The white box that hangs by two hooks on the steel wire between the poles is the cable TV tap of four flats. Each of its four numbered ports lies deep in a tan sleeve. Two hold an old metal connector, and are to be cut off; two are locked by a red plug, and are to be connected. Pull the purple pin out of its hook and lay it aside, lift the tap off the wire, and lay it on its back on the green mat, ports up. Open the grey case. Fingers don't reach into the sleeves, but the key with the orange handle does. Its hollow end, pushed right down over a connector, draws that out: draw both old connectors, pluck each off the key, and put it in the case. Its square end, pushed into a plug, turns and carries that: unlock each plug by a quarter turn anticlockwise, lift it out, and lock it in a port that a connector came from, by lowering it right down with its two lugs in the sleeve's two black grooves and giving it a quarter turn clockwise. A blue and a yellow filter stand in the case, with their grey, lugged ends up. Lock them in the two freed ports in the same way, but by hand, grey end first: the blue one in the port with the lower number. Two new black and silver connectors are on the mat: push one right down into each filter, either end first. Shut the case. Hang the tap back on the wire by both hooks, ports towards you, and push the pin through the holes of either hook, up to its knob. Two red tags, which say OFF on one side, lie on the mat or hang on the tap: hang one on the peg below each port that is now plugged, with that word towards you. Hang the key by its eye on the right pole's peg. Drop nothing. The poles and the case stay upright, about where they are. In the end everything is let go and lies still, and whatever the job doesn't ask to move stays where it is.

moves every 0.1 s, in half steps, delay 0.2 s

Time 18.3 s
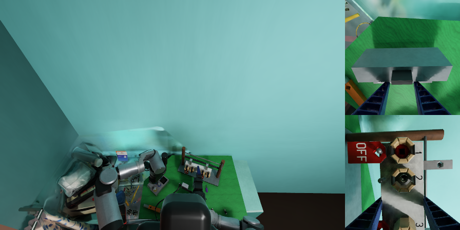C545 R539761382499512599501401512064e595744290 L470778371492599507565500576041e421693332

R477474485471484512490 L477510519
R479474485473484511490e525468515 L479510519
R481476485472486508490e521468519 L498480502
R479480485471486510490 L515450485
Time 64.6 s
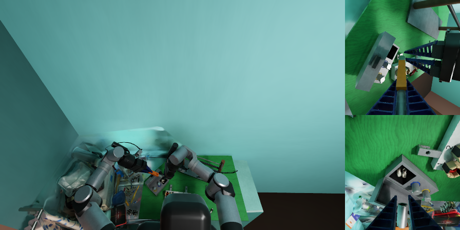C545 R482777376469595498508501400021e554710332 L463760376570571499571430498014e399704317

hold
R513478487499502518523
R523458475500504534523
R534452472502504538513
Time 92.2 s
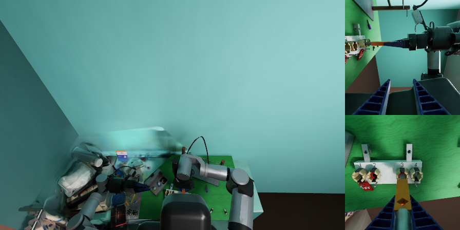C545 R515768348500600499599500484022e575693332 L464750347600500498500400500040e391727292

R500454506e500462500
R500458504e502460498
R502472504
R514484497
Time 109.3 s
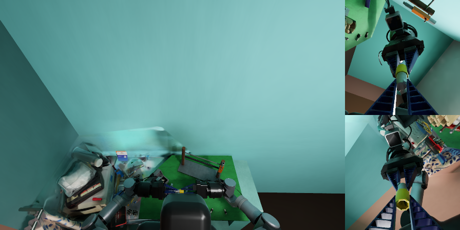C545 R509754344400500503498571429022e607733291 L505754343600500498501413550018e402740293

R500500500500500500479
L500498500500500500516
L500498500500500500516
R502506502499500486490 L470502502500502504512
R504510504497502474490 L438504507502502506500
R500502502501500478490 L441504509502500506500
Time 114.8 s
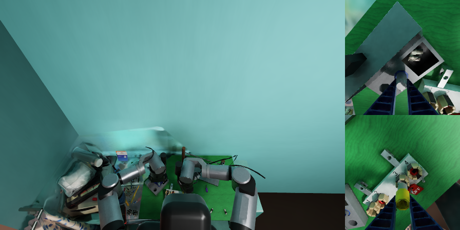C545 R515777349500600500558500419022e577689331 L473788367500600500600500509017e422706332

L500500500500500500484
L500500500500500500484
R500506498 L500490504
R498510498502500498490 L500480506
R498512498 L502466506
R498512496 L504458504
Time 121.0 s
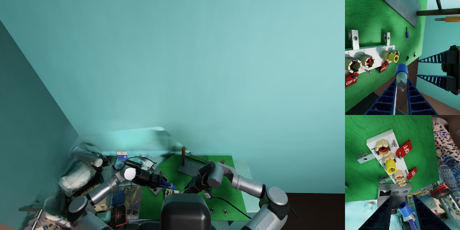C545 R515762346449586501465480408035e610697308 L495759352587550500550413501018e393715305

R506482502519480525500 L523488481498502462490
R504484502521480523500 L523490481498502462490
R504486502521480523500e516532469 L523488481500500462490
R504486502521482525500e512538469 L523490481500500462490
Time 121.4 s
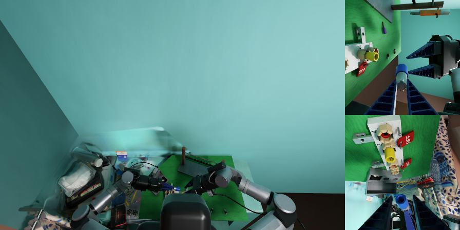C545 R515759345434575501486489402035e615700301 L501756347597524498524403500018e396728299

R504488500521482525500 L523490481500500462490
R504488502523484523500 L511496491499500478490
R506488502523484523500 L500502500498498494490
R506492500525484525500 L498498504
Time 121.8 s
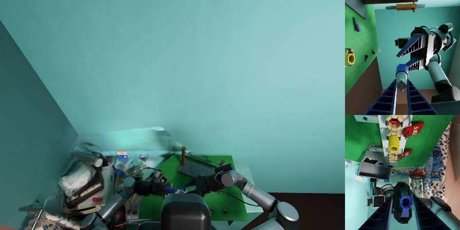C545 R516756345421562502501505400035e617708295 L505754343600500497500400500018e401739294

R504494500525486525500
R504494500525488523500
R506492500527490525500
R506494500527492525500
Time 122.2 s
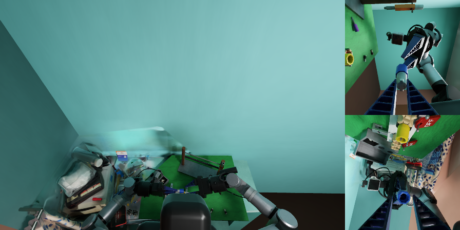C545 R516755344411546502511526404035e616717290 L505754344600500498500400499018e402740294

R506498500525492525500
R506496500527492525500
R506498502527494525500
R506498502527496527500
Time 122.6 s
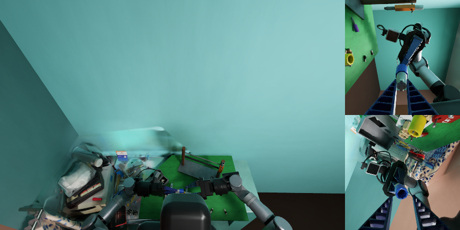C545 R516754344405530503511544411035e613726286 L505754344600500498500400499018e402740293

R504500502527498527500
R500502502525498525500
R494500502523498523500
R486498503513500513500
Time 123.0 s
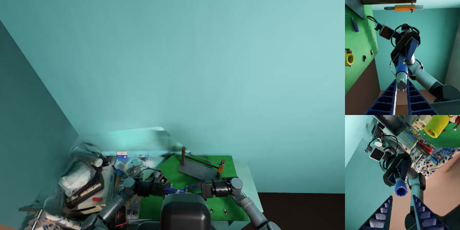C545 R516754343401510503504563422035e607736284 L505754344600500498500400499018e402740293

R482498503506500504500
R482498503e484516501
R484498501504500502500e484514501
R488494501
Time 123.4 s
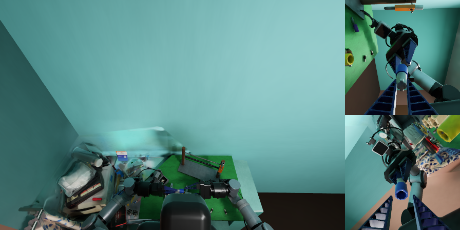C545 R513754343400502503500569428035e602741284 L505754344600500498500400499018e402740293

R490498501
R490496499502500502500
R490498501
R490498501
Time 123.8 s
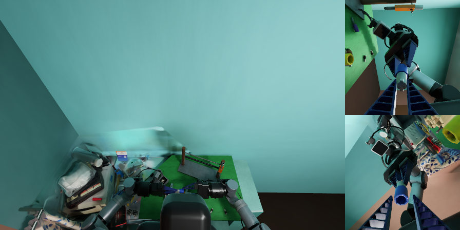C545 R511754343400501503498570429035e600743284 L505754344600500498500400499018e402740293

R492498502
R496496500
hold
hold
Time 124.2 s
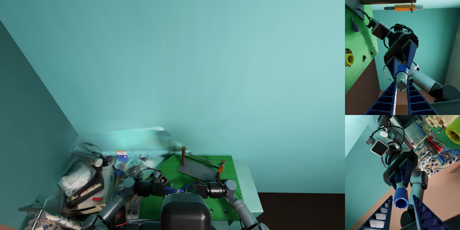C545 R509754343400500503498570429035e599743284 L505754344600500498500400499018e402740293

hold
hold
R500498502502500502465
R500500502502500502465
R500500500500498500478
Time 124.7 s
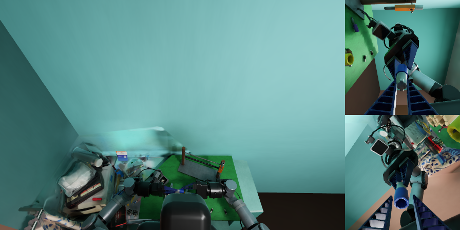C545 R509754343400500503498571429029e599744284 L505754344600500498500400499018e402740293

R500500500500500500479
R500500500500500500479
hold
hold
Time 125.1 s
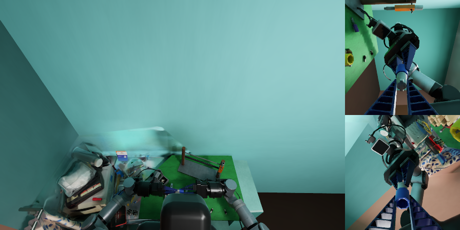C545 R509753344400500503498571429022e599743285 L505754344600500498500400500018e402740293

L500502500500502500516
L498502500500502500516
R494506502499500488490 L468502504498498504513
R488510505497502478490 L440502507498498506500
R486502505499500478490 L434502506498498506500
R484506503500500472490 L445508517493492516500
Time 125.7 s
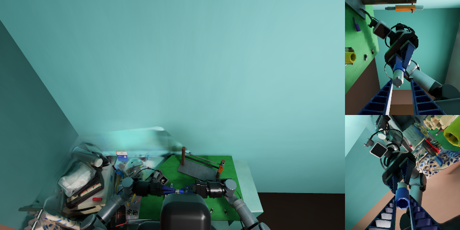C545 R508755344400506504501570428022e600742285 L501754344600501498501400500032e400738293

R480508507500502466490 L449512525489486527500
R478506505500500464490 L452510527488484531500
R478506505498500464490 L457510526486484533500
R478506505500500464490 L457510526486486533500
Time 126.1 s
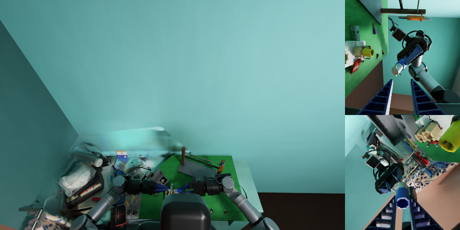C545 R505758346405532505518565426022e606733290 L488755349598518506518402509032e391728291

R478506505500500466490 L457510526488488533500e476440507
R478508505498500466490 L457510526488486533500e480440507
R478508505498500464490 L456506528488484533500
R478506505500500464490 L456508528488486533500
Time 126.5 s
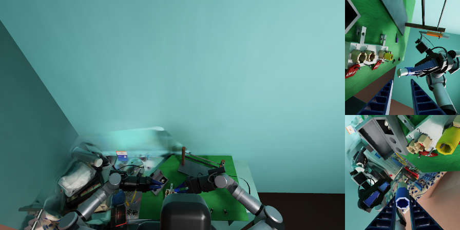C545 R501761348417556505533556424022e607723301 L478758355589543514539411523032e385714292

R480508505500498464490 L456510528488486533500
R478508505498498464490 L456510528486486533500
R478508507498500464490 L454508528486486533500
R479508509498502464490e433476560 L454508530488486533500
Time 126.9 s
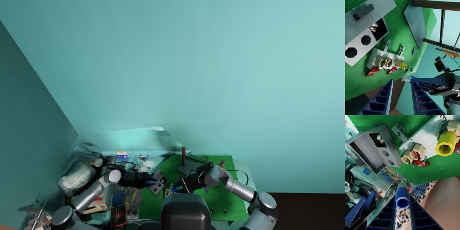C545 R498763349433574504545545423022e602715312 L470759360577562518554423535032e383704295

R480510507498500464490e425476556 L452508531488484533500
R479508509498500464490 L454508530486484533500
R481510511498502462490 L452508531486486533500
R481508511498502464490 L454506532488486533500
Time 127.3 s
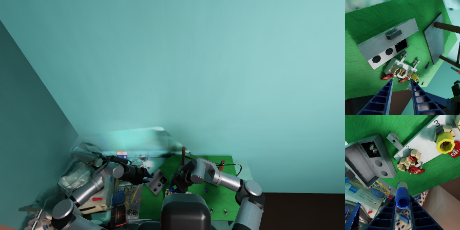C545 R494766350458591502555527421022e585708325 L460762366554582518566445551032e386696302

R481510511498502464490 L452506531488484533500
R483512511498502464490 L454506530486484533500
R483514511498502464490 L454506532486484533500
R487528509499502474490 L458504528488486529500
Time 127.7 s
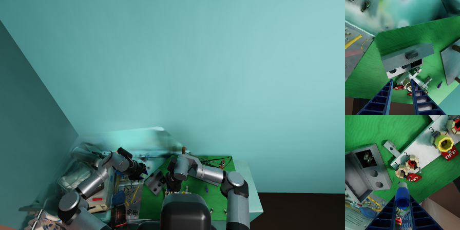C545 R491768352481598501559512420022e569703332 L451763371534593514571465562032e391695309

R492536506499502486490 L467504522491488524500
R500536504499502490490 L471504518493490518500e529508528
R498524502500502494490 L479502513495492512500e521510519
R498510502 L483500511495492512500
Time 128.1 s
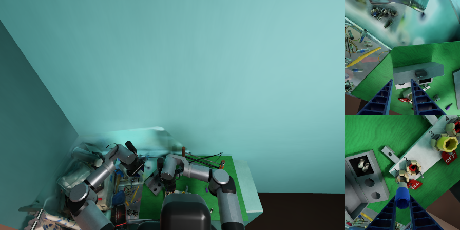C545 R488775353498600500559501419022e554701334 L443765376512599508569485571032e398695318

L481502511493494512500
L483502511495496510500
L484502507495496510500
L488502505496496508500
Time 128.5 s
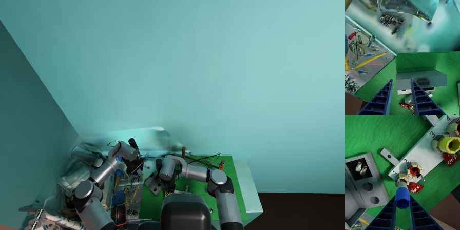C545 R488776353499600500559500419022e552702333 L440765379505600506567493574032e402696321

L488500507498496508500
L488500505498496508500
L490500505498496508500
L490502503498496506500e510486507
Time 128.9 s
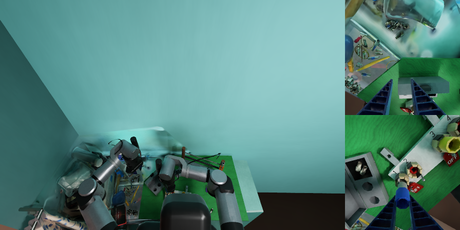C545 R488776353499600500559500419022e552702333 L438765380500600503566498575032e405695323

L494500502e504486504
L494498502
L496498502
L496500500
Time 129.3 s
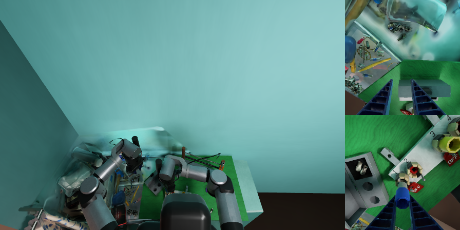C545 R488776353499600500559501419022e552702333 L437766380498600503565500576032e406694324

hold
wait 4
R500504500500500496490
R500508500502500494490
R502510500
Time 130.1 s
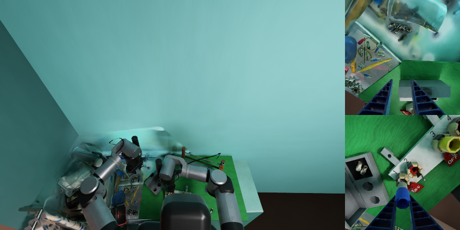C545 R488777353499600500559501419022e552702333 L437766380497600502565500576032e406694324

R504510500
R502512498
R502514498
R502516498
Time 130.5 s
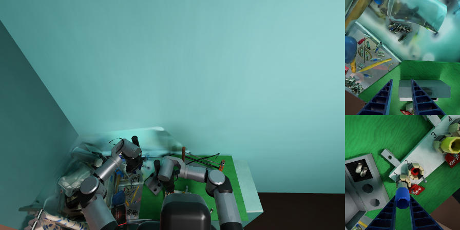C545 R488778353502600502559500419022e550702333 L437766380497600502565500576032e406694324

R502518500
R502514498
R502512498
R502514498
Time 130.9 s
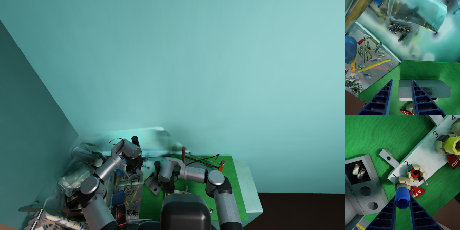C545 R488781353502600501559500419022e550704333 L437766380497600502565500576032e406694324

R502514498
R502512498
R500512500
R500508498
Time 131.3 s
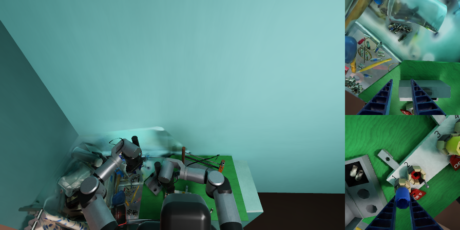C545 R488783353502600502559500419022e550705333 L437766380497600502565500576032e406694324

R502504498
R502502498500546500490
R502502500500594500490
R502502498500606500490
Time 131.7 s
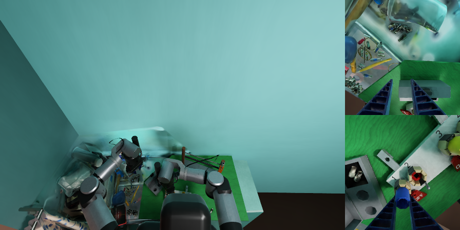C545 R488784353502600501546500411022e550706333 L437766380497600502565500576032e406694324

R502502498500606500490
R502502498500604500490
R502502498498604502490
R502502498500604502490
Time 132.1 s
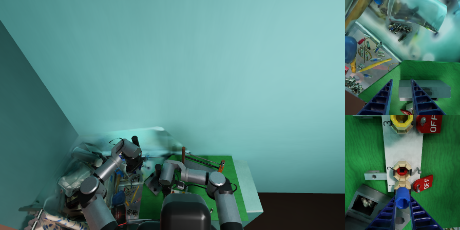C545 R488784354502600500466501406022e552707332 L437766380497600502565500576032e406694324

R502502498500606500490
R502502496498558500490
R502502496498510500490
R502502496
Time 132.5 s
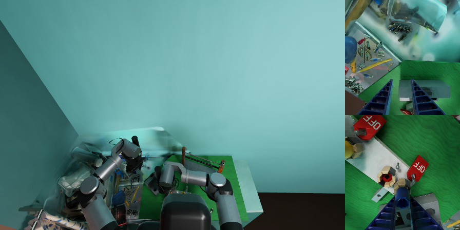C545 R488784354501600499415500447022e552709332 L437766380497600502565500576032e406694324

R502502496
R502502496
R502502496
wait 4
R500502498500500498515 L528510504500500500508
R500500498500500498515 L556520507500502500508
R500500500500500500512 L572524508500504500505
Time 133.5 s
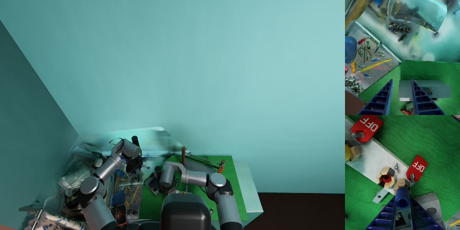C545 R488784354501600498415500447023e553709332 L438766380497600502564500577035e408694325

R500496506 L544516506
R502468504502498500500 L542522506
R504438500502494500500 L552532509
R504436502504494502500 L554530505
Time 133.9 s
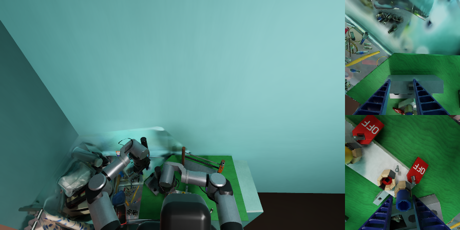C545 R489783353502600498416500446035e553708332 L449771382497600502565500576039e414697329

R518464497508482502500 L526544503
R535484488510468501500 L508562502
R543494484510462501500e560482499 L502562494
R543496484510462501500e562480497 L504550492
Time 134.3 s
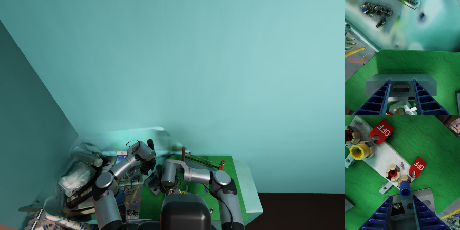C545 R493774352501600502424502436035e559704333 L457780383497600503565500576039e419701331

R545496484512462501500 L513508487
R543496484512462501500 L521472479
R545500482510462499500 L531456478
R543500484510462499500 L535462474
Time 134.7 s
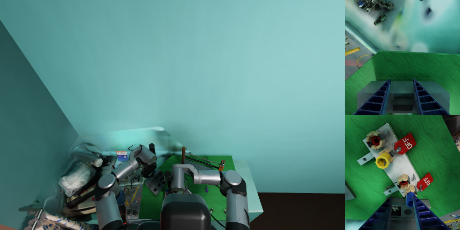C545 R502773349499599510444508417035e572701332 L458783380496600502564501576039e419703331

R543500482510462499500 L540474470
R543500482510462499500 L542482468
R543500482510462497500 L544492466
R545502484510462497500 L544502464
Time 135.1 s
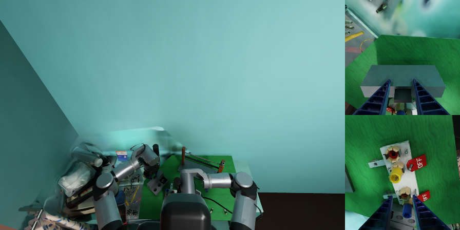C545 R511773346496599517470515406035e583699328 L465777375496600502564501577039e419701331

R545502482510462495500 L540512466
R545504482510464495500 L536520470
R543504482510462495500e550502467 L527524475
R545506482510464493500e550502463 L521524479
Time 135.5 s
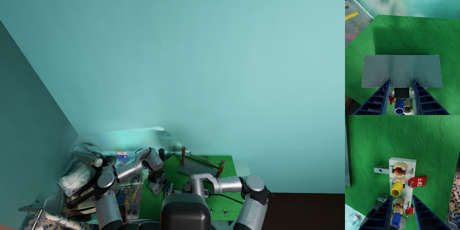C545 R520773343495597522494522403035e593698323 L472778369497600503565500576039e420702331

R543504482512464493500 L513518487
R543504484512464493500 L506512492
R545508482510464493500 L504508496
R543508484510464493500 L504510494
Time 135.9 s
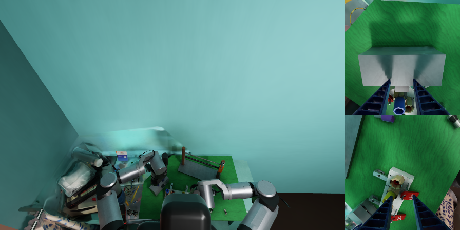C545 R529774340493595529522530407035e602697316 L475781366497600503565500576039e421704332

R542508498511464491500 L504508496
R541508512511464489500 L502504498
R545510516511466489500 L502476498
R549512515511468489500 L502450498
